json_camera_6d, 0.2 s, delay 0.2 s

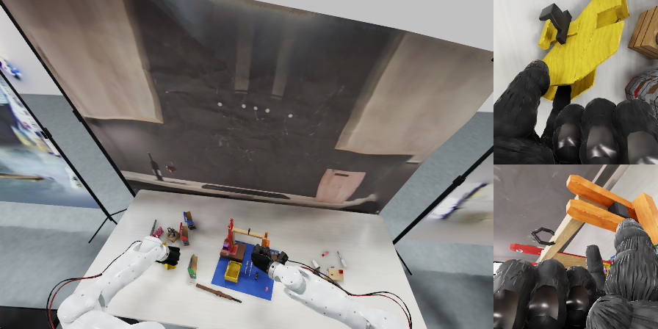R 74 381 1085, 21 -15 96, 96 22 -18, 30, tips -7 -120 184, -11 -167 184, -4 -125 121, 9 -127 110, 20 -126 101. L -415 502 1209, -49 72 49, 71 0 71, 20, tips 5 125 184, -1 163 183, 1 125 124, 13 124 111, 23 124 101. Camera 1274, 1 -71 -71
{"right": {"position": [0.074, 0.381, 1.085], "rotation": [0.186, -0.963, -0.196, 0.959, 0.221, -0.176], "gripper": 0.030, "thumb": [-0.007, -0.120, 0.184], "index": [-0.011, -0.167, 0.184], "middle": [-0.004, -0.125, 0.121], "ring": [0.009, -0.127, 0.110], "little": [0.020, -0.126, 0.101]}, "left": {"position": [-0.415, 0.502, 1.209], "rotation": [-0.508, -0.697, 0.506, 0.706, 0.000, 0.708], "gripper": 0.020, "thumb": [0.005, 0.125, 0.184], "index": [-0.001, 0.163, 0.183], "middle": [0.001, 0.125, 0.124], "ring": [0.013, 0.124, 0.111], "little": [0.023, 0.124, 0.101]}}

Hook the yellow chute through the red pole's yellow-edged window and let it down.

{"right": {"position": [0.074, 0.381, 1.084], "rotation": [0.186, -0.963, -0.196, 0.959, 0.221, -0.177], "gripper": 0.034, "thumb": [-0.007, -0.120, 0.184], "index": [-0.011, -0.167, 0.184], "middle": [-0.004, -0.125, 0.121], "ring": [0.009, -0.127, 0.110], "little": [0.020, -0.126, 0.100]}, "left": {"position": [-0.419, 0.513, 1.215], "rotation": [-0.507, -0.694, 0.510, 0.708, 0.002, 0.707], "gripper": 0.018, "thumb": [0.005, 0.125, 0.184], "index": [-0.001, 0.163, 0.183], "middle": [0.001, 0.125, 0.124], "ring": [0.013, 0.124, 0.111], "little": [0.023, 0.124, 0.101]}}
